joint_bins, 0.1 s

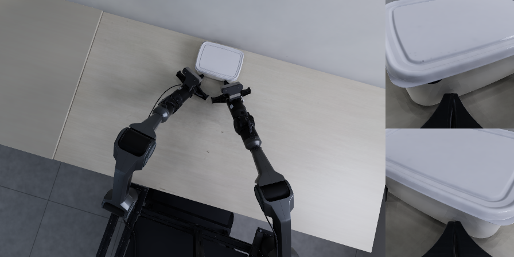R joints 33 154 -117 12 -1 -11, 574 73 24, 72 47 -51, 55 -84 1, 0. L joints -7 138 -77 30 -30 -20, 569 181 21, 81 -34 -47, -38 -92 1, 0. Camera 281 122 880, 8 3 -100, 32 -95 0

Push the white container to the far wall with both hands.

127 134 115 121 135 134 0 128 131 122 130 130 125 0
